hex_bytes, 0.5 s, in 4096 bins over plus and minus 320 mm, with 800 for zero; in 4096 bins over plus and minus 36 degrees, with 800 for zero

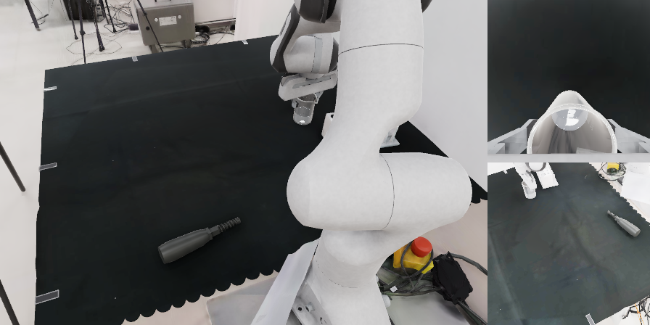R 220 672 962, 1 100 -1, 90 0 43, 66. Camera 750, 2 71 71, 100 -2 0

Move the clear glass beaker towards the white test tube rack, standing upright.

7FF7FF802800800800001
